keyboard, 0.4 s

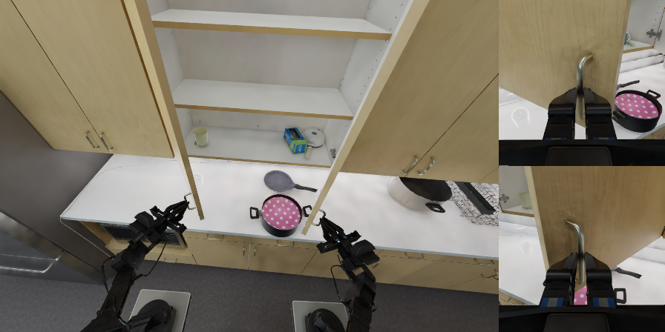R 300 654 371, -31 -1 95, 95 -1 31, 8. L -233 652 435, 51 0 86, 86 0 -51, 8. Camera 1087, 2 71 71, 100 -3 0

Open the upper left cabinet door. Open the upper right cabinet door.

R> d72 r1 s25 e3 x8 L> a69 s19 q3 x8
